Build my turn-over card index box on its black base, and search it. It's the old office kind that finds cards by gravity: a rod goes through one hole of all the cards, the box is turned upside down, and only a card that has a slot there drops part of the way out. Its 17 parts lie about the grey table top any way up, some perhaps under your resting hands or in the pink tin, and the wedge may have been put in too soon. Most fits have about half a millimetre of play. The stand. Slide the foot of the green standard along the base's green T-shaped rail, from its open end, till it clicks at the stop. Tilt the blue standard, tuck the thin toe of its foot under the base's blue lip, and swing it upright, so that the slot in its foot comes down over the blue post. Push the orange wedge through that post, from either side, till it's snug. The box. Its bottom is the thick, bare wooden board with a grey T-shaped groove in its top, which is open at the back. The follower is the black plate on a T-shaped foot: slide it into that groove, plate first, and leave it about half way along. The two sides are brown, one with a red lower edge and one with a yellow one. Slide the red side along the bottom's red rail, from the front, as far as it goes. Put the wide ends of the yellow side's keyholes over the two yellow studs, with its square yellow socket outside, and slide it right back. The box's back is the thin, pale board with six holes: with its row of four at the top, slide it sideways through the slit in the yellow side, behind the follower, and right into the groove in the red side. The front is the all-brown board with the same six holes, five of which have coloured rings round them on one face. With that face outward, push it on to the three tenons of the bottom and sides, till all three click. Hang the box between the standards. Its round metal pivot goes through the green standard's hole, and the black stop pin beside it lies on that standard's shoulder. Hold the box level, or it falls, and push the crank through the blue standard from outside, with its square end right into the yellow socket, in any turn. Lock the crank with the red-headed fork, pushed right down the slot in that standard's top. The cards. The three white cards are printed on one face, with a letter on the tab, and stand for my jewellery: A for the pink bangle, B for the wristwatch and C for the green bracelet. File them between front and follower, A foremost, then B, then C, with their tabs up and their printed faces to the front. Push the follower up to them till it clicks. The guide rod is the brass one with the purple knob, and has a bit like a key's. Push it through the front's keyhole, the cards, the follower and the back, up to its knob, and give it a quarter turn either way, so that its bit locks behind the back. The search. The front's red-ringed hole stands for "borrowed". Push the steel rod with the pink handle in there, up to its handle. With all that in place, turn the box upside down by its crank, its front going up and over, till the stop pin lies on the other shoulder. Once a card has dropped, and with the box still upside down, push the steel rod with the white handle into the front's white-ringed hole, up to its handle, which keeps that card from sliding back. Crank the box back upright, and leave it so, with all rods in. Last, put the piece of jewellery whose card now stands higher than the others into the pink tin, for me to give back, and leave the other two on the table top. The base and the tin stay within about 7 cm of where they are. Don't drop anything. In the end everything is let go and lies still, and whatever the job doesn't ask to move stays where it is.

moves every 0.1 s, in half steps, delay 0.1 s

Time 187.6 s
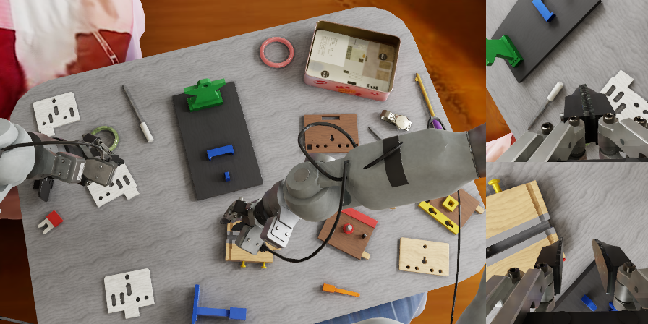C571 R489788314452587505420454538030e606680323 L438765341538588528471540413000e392652245

R499496451483530495500
R495498448483530495500
R495498448482530497500e481508507
R495496448482530497500e478504508
R502498454485530493500
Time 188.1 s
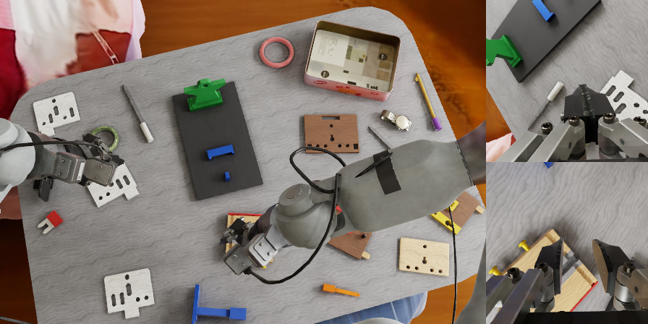C571 R489788302457590503434466567030e602683324 L438765341538588528471540413000e392652245

R499498451485532495500
R502500454487530494500
R507500459487530494500
R505500458487530494500
R502500454487530494500e454490508
